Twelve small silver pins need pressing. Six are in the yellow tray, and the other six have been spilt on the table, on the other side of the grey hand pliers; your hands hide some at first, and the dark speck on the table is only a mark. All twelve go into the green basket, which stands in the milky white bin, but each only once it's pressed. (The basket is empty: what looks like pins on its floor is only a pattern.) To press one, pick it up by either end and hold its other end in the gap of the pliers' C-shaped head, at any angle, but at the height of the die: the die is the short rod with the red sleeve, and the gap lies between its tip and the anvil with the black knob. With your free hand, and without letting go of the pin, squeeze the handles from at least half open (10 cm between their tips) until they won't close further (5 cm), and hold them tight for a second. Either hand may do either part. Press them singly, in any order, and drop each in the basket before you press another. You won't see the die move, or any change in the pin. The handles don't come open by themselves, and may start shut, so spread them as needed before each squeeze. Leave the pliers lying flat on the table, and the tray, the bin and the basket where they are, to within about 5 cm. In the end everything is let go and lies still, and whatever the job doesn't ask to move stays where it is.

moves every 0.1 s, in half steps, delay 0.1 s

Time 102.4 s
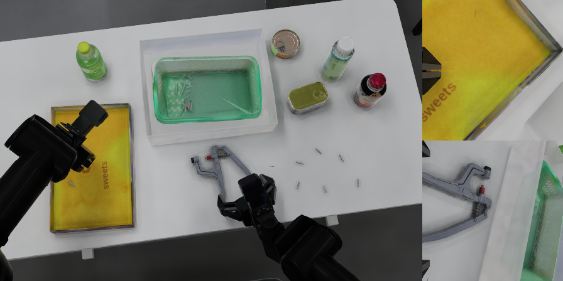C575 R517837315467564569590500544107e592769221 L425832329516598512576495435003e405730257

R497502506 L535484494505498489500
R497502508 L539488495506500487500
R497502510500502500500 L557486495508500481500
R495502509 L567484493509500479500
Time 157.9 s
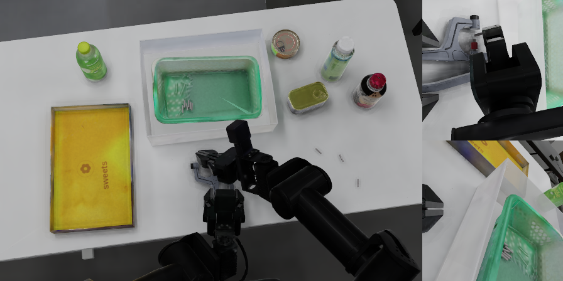C575 R493837332427557536565543563003e579764252 L508840309502564577600500498056e438770228

hold
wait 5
Le496496512
Le496496512
L497498506
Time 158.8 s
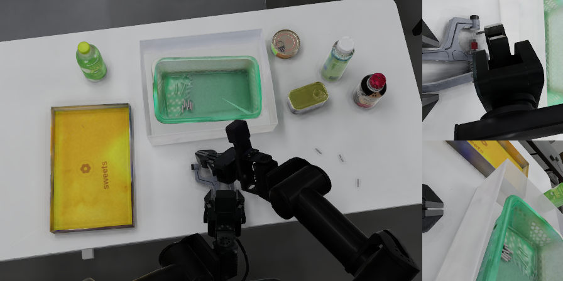C575 R492837332427557536564542564003e579764252 L509841309502564577600499498056e438770229

L496500503
hold
hold
hold
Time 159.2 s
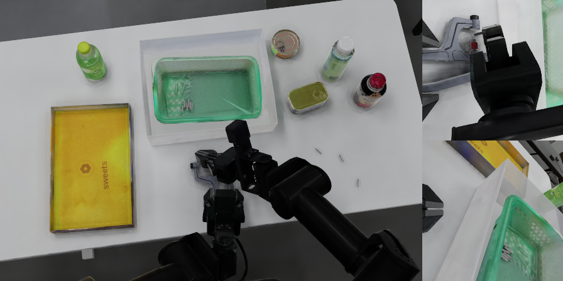C575 R492837332427557536564542564003e579764252 L508840309502564577600500498056e438770229

hold
hold
hold
R508472499500502498498 L500500500500500500514
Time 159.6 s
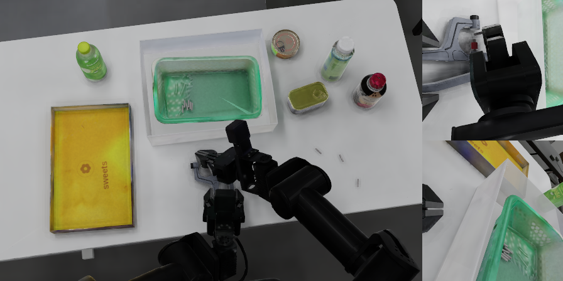C575 R492837332427557536564542564003e580764252 L508840310502564577600500498056e438770230

R516442498 L500500500500500500508
R514448502 L500500498498500502505
R518452504504504497498 L500488484
R520444501503508490498 L502472472
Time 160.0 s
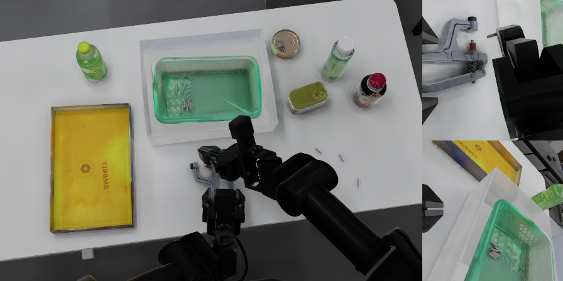C575 R495828333428559538566541563003e585763251 L508839310501564577600500498063e437769230

R521426507505510493498 L501470464
R525434525505510493498 L502488472
R531448540503510490498 L500500486
R530450548503510490498 L499504494
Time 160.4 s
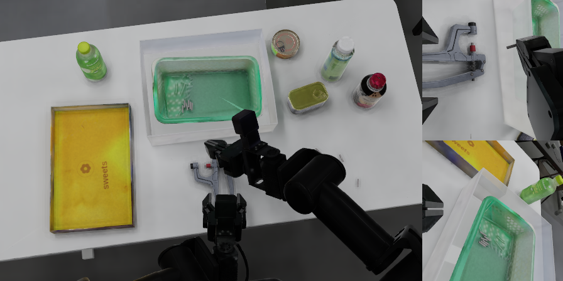C575 R499817335435563543573535559003e591761251 L508834306501564577600500498063e434769228

R529462560505510493498 L499506494
R528478568505508491498 L499506494
R529490572504510488498e474490531 L501504494
R525492574505510491498e468490530 L501504496
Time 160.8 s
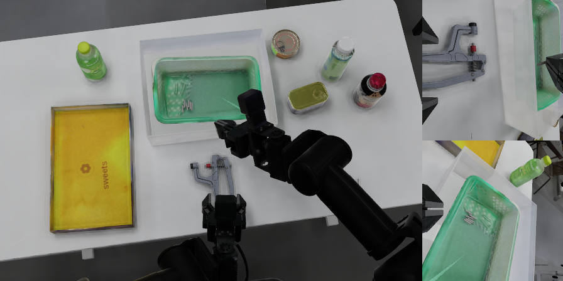C575 R506812347443566549579527555003e589758257 L508835305501564577600500498063e434769228

R521500571503510492498
R525504572503510490498
R516520565503510490498
R507538555503510490498
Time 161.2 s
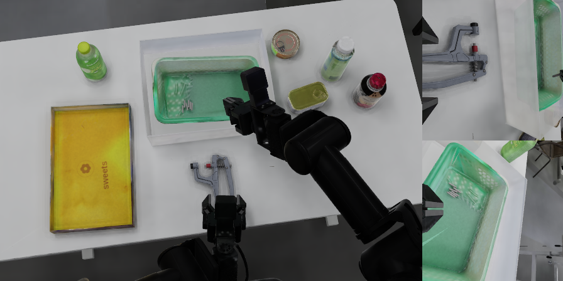C575 R511813361452569555585520549003e583755263 L508835305501564577600500498063e434769228

R502546545503508492498
R500528528501506496498
R500526516501506496498
R496528514502504496498
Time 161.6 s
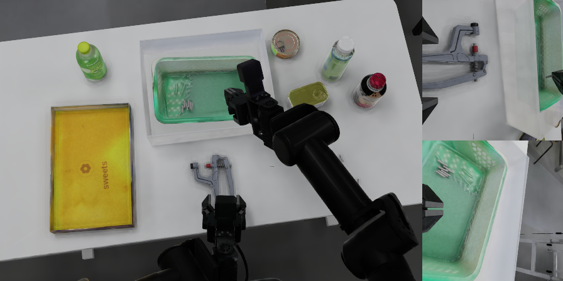C575 R511820369459570558588515545003e574753268 L508835305501564576600500498063e434769228

R495534507501504496498
R495526507
R495520505501502496498
R497516506
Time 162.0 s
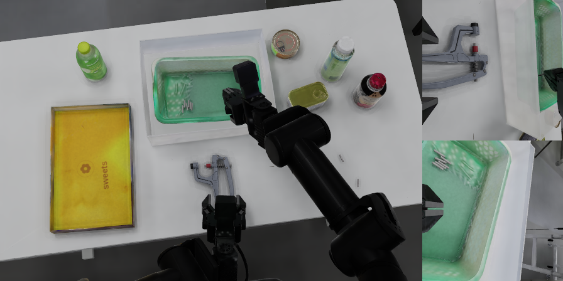C575 R511826371462570560590512543003e569753269 L508835305501564576600500498063e434769228

R498514504
R499512506500502498498
R499514506
R496512503500502498498e489488511
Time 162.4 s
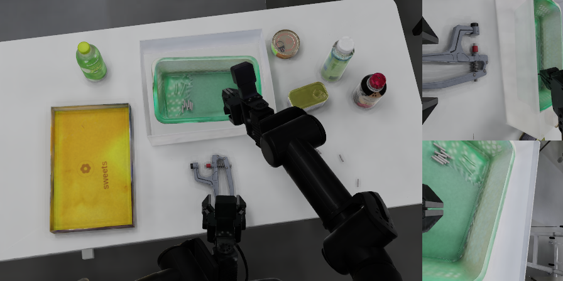C575 R510829372464571561590510542003e565752270 L508835305501564576600500498063e434769228

R500506502e499490508
R504502502
R506500503
hold
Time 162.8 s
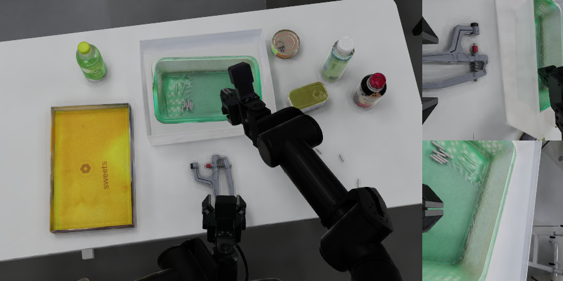C575 R510830372465571561591510541003e564750271 L508835305501564576600500498063e434769228

hold
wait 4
R500500500500500500524 L500500500500500500460
R500498500500500500524 L500500500500500500460
R505472489498496498518 L500500500500500500460
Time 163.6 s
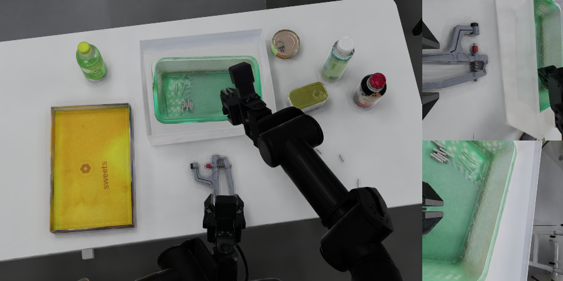C575 R510830373465571561591510541014e565750271 L508835305501564576600500498043e434769228

R513448475497490494505 L500498500500500500472
R512458487499492496500 L500498500500500500483
R516462482497488494500 L500498500500500498494
R522456467492480487500
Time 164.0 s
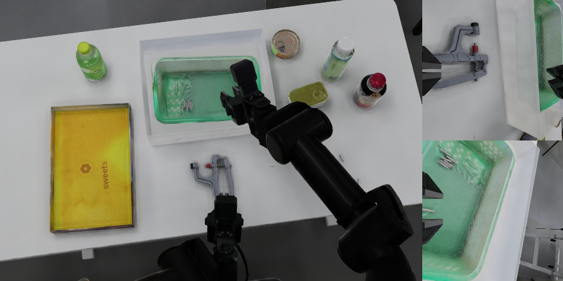C575 R512823369464574557588507546026e574750271 L508835305501565576600500498004e434769228

R523454477494482487500
R527462475493482489500 L498502502
R538468458492478487500 L498504500502498500500
R538474469496484487500
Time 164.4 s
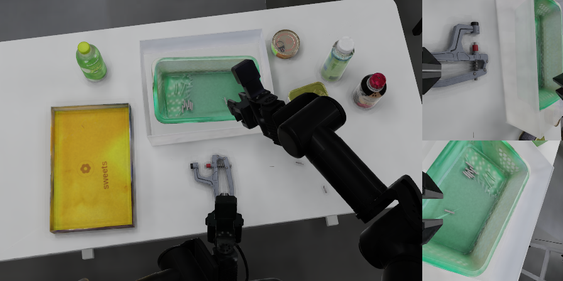C575 R518816361464581547582503558026e583747272 L508835305502564577600500498003e434769228

R536484468496482487500 L500504498
R542494455490478485500 L502504500
R545496467494484487500 L502504500
R542500469494482487500 L504504499500498500500
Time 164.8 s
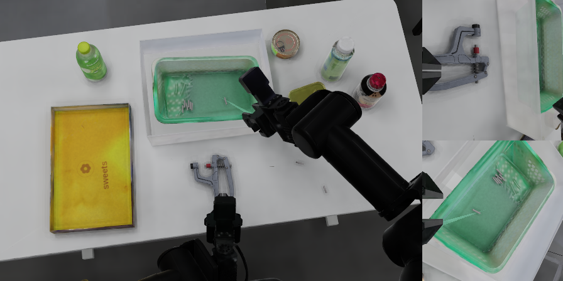C575 R526814353466586537573500568026e592742272 L508836305500564577600500499003e434769228

R550510458492478485500 L504504499
R544508469494482487500 L504502501
R544514469494482487500 L502504500
R547520464492478485500 L502504500500498500500
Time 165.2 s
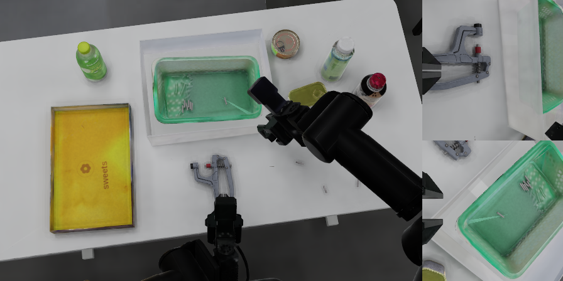C575 R534815346469591528563498577026e598738272 L508837305500564577600500500003e435770227

R542520469494484485500 L502504500
R542522473494484487500 L502504500
R547528466490478485500 L502504502500498500500
R544524473492482487500 L502504500
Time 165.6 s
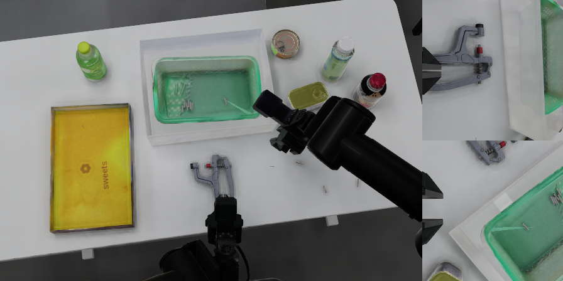C575 R543820339475595518552497586026e602735272 L508838304499564577600501501003e436770227

R537526477494482487500 L502504500
R540528475494482487500 L502506500
R538530473494484487500 L502504500
R524516487497490492500
